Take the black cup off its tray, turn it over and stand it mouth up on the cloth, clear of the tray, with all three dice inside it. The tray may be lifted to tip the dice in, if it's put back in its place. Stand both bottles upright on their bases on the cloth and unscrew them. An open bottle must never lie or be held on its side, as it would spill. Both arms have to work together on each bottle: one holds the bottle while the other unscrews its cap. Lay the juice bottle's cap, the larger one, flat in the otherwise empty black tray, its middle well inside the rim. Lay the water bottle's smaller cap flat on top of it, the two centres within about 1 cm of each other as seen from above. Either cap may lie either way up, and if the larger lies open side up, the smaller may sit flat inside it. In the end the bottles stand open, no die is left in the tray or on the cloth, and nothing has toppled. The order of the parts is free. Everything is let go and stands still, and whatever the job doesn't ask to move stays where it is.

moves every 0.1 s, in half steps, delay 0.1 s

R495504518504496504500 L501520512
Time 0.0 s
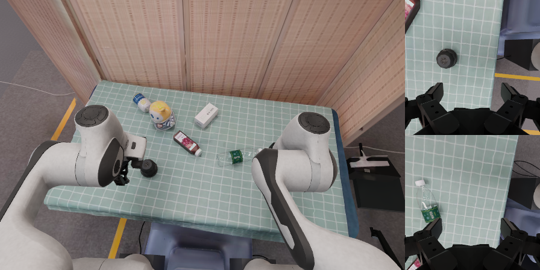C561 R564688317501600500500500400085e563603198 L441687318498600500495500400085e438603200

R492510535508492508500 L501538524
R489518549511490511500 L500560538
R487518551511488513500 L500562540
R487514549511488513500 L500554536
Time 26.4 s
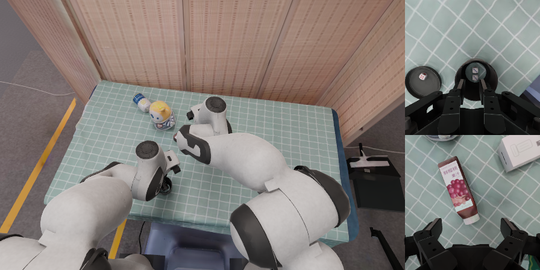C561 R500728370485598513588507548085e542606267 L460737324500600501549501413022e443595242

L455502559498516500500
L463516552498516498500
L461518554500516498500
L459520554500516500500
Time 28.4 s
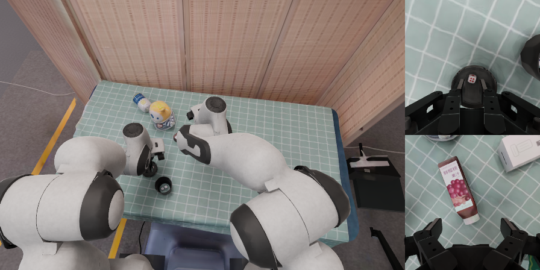C561 R500728370485598513588507548085e542606267 L444751346500600499525499403022e440603270

L500508500500496500500
L500514500500494500500
L502514502
L502512502
L500512502
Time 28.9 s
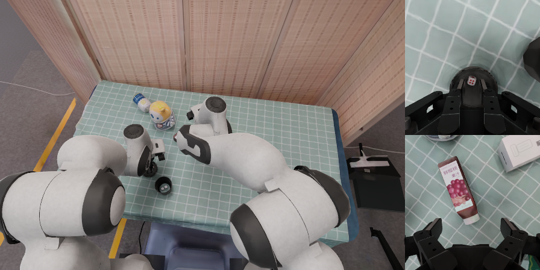C561 R500728370485598513588507548085e542606267 L444753346500600499527499404022e440604272

L500516500
L500516500
L500508502
hold
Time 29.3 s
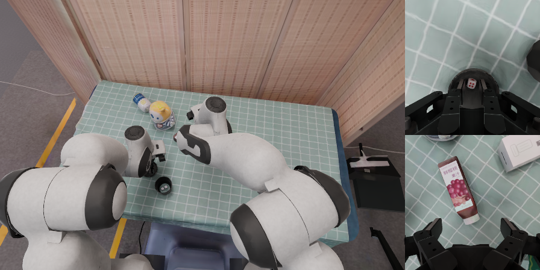C561 R500728370485598513588507548085e542606267 L444756345500600499527499404022e440605274

hold
hold
hold
L500500498500498500478
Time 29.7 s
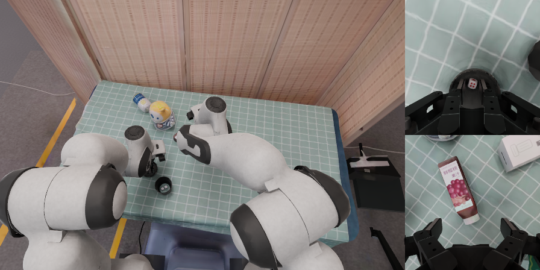C561 R500728370485598513588507548085e542606267 L444756346500600500527500404022e440605274

L500500498500498500478
L500500500500500500481
L500500500500500500487
L500476500500500500487
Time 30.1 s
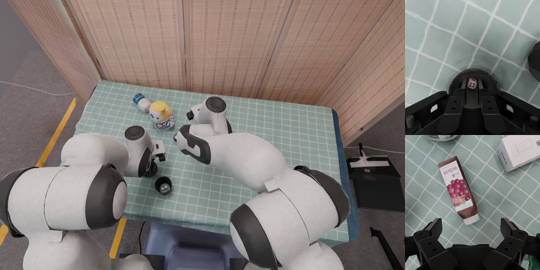C561 R500728370485598513588507548085e542606267 L444756346500600500528500404013e440604273

L500452500500500500487
L506414492
L511398483
L526426462
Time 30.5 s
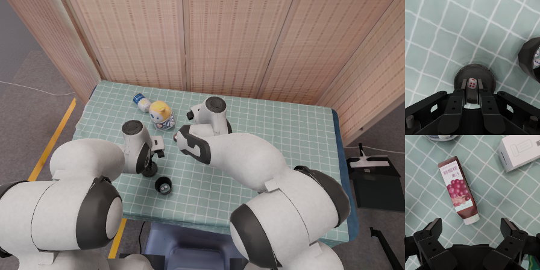C561 R500728370485598513588507548085e542606267 L444744345500600500528500404013e440600264

L537464448
L543490441
L541490446
L539488446
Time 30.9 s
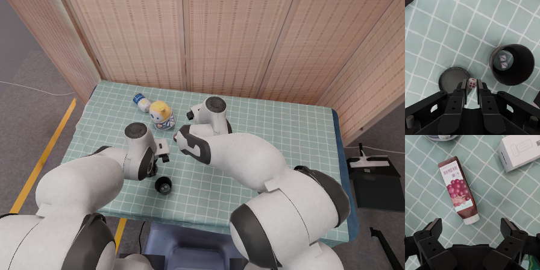C561 R500728370485598513588507548085e542606267 L452736336500600499528499404013e441596249

L543498439
L537516452
L526526466
L519530475
